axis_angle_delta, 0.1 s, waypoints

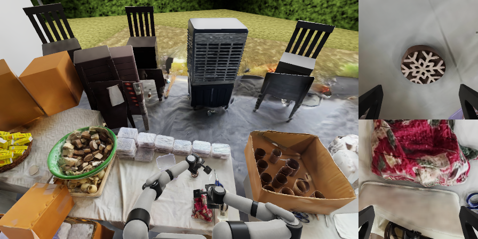R 297 -166 135, -2 2 -100, 100 3 -2, 89. L 521 -88 83, 0 -1 -100, -82 57 -1, 77. Camera -74 -3 1226, 69 3 -73, 4 -100 -1

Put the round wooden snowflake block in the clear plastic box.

right position: 0.2 -0.1 0.0
left position: -0.1 0.0 -0.2; rotation: -0.13 -0.91 0.39 0.7; gripper: 7.8
